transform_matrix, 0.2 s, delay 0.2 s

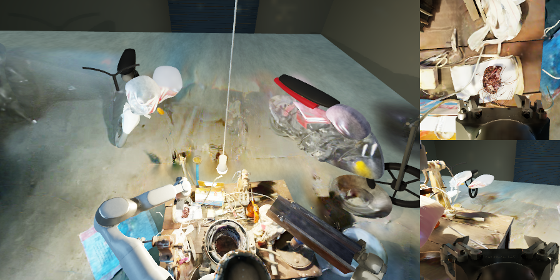R 424 -589 133, 85 46 -27, 48 -88 2, 102. L 500 248 125, 14 6 -99, -1 100 5, 67. Camera -54 73 1289, 71 1 -71, 2 -100 1
right matrix: 0.228 0.483 0.845 0.424 0.152 -0.875 0.459 -0.589 0.962 0.024 -0.273 0.133; gripper: 0.102
left matrix: -0.990 -0.012 0.143 0.500 -0.004 0.998 0.056 0.248 -0.143 0.054 -0.988 0.125; gripper: 0.067

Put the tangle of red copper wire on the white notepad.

left matrix: -0.990 -0.009 0.141 0.496 -0.002 0.999 0.052 0.249 -0.141 0.052 -0.989 0.135; gripper: 0.068
